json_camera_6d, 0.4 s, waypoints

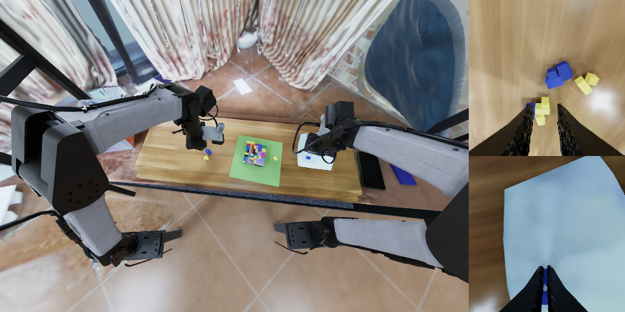R 312 -29 591, 9 11 99, 95 28 -12, 6. L -136 -40 581, -3 40 91, 10 91 -40, 25. Camera 555, 2 -40 -92
{"right": {"position": [0.312, -0.029, 0.591], "rotation": [0.295, -0.952, 0.083, 0.951, 0.285, -0.118], "gripper": 0.006}, "left": {"position": [-0.136, -0.040, 0.581], "rotation": [0.994, -0.084, 0.067, 0.104, 0.911, -0.400], "gripper": 0.025}}

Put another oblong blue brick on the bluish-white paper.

{"right": {"position": [0.310, -0.032, 0.591], "rotation": [0.287, -0.955, 0.074, 0.955, 0.280, -0.097], "gripper": 0.004}, "left": {"position": [-0.135, -0.036, 0.591], "rotation": [0.994, -0.087, 0.064, 0.105, 0.912, -0.396], "gripper": 0.025}}
